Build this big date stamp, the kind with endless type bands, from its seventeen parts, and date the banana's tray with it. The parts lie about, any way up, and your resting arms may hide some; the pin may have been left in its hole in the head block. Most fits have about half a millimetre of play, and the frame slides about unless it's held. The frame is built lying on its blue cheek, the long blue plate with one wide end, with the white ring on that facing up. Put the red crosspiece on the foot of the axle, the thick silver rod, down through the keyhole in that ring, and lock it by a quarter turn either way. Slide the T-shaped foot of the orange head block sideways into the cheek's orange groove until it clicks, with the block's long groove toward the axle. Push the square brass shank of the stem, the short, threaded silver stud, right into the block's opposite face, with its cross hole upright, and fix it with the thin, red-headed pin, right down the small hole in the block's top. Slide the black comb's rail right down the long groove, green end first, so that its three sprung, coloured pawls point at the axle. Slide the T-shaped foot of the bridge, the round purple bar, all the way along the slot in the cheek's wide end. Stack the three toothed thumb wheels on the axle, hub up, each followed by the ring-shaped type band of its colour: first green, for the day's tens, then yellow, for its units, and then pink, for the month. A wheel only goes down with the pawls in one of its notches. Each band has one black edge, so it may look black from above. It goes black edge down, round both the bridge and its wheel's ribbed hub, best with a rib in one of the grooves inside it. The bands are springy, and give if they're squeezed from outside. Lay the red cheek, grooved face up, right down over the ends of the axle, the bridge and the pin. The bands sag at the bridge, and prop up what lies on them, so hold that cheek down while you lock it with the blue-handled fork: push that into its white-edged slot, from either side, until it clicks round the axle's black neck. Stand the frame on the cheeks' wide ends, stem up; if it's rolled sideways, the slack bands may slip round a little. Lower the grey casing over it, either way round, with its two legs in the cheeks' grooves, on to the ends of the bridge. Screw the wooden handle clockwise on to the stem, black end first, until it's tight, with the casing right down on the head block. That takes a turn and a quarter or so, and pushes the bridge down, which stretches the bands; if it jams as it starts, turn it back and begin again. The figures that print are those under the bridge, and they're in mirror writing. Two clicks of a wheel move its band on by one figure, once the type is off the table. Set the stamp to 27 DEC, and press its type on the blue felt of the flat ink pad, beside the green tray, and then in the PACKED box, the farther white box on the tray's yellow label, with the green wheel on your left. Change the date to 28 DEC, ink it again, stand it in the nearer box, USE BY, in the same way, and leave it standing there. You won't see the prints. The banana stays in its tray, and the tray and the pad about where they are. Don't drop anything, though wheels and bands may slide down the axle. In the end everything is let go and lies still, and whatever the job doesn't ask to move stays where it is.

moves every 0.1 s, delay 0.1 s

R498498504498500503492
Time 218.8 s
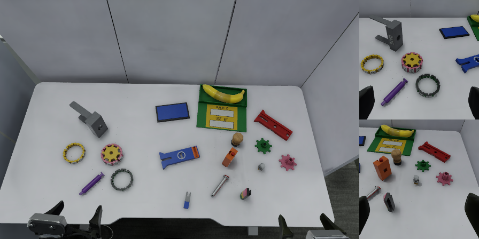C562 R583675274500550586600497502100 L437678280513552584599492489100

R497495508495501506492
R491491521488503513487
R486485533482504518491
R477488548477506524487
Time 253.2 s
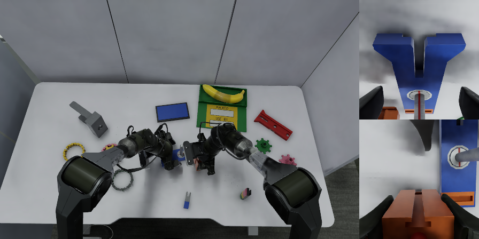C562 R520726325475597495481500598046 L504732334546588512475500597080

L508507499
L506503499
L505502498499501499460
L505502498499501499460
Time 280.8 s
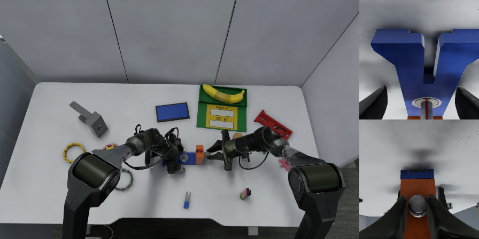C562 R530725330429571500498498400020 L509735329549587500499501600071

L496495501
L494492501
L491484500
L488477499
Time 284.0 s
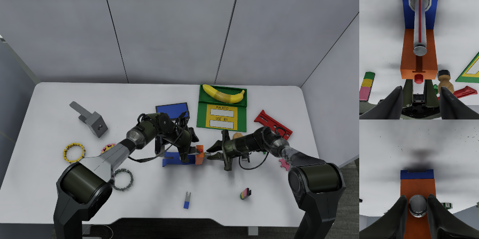C562 R530725330429571500498498400020 L521706331556583502497500600038

L501501498
hold
hold
hold
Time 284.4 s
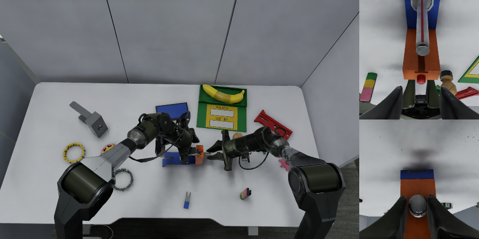C562 R530725330429571500498498400020 L521706330556583500498501600038

hold
L502503500500500499488
L505507501501501499488
L509513501501501499493
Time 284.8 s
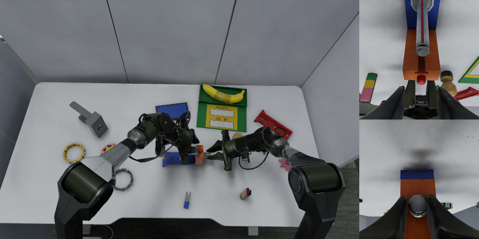C562 R530725330429571500498498400020 L521707330556583500499501600030

L512517501
L512514502
L510509503
L506503503
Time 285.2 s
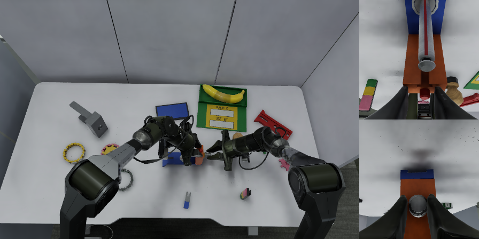C562 R530725330429571500498498400020 L524712329555583499500501600027

L504503502
L503503502500500499474
L503503502500500499474
L502503502500499499487
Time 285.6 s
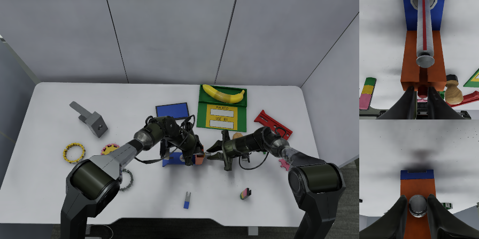C562 R530725330429571500498498400020 L525712330556583499500501600012

L501503501500499499491
L501503501500500500491
L501503501500500500491
L501500500
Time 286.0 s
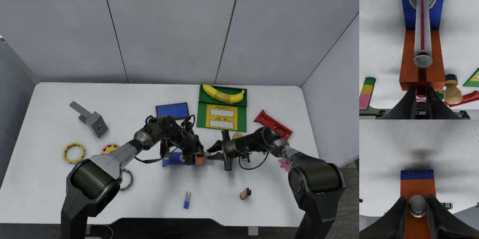C562 R530725330429571500498498400020 L525712330556583499500501600010

L500498499
L500493500
L500489500
L500485499
L500480500
L500479500
L500479500
L500482500
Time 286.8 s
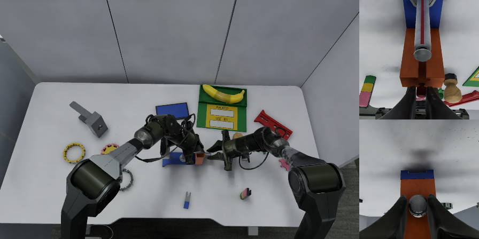C562 R530725330429571500498498400020 L525710330555583498500502600010

L500483500
L500485500
L500485500
L500485500
L500485500
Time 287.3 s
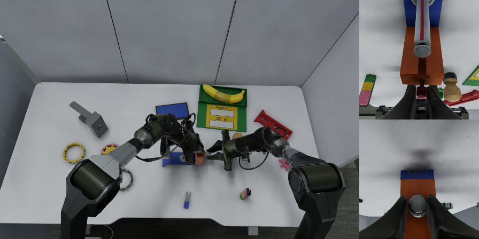C562 R530725330429571500498498400020 L525709330555583498500502600010

L500487500
L500492500
L500496500
hold
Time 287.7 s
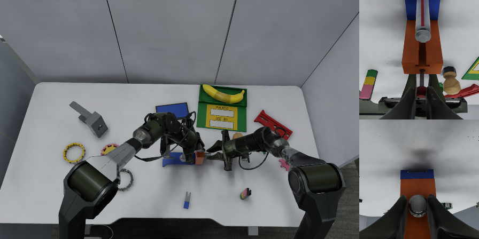C562 R530725330429571500498498400020 L525706330556583499500501600010

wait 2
L499500500
L499498501
R499500500 L499499500
R497500500500501500490
R495500500
